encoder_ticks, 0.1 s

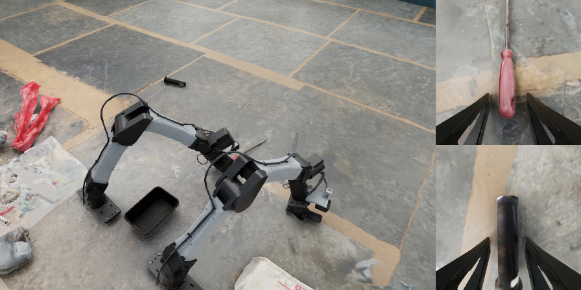R joints -15 136 110 -54 17 56, 471 -385 18, 10 -32 -94, -95 -30 0, 55. L joints -31 125 86 -23 -13 -22, 455 -23 15, 51 -5 -86, -11 -99 -1, 59. Camera -164 -534 937, 53 47 -71, 67 -75 0
1880,3599,3302,1438,2238,2688,55,1691,3470,3022,1791,1904,1801,59

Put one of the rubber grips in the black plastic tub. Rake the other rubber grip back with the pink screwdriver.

1880,3601,3309,1437,2239,2688,56,1694,3470,3025,1795,1907,1806,58
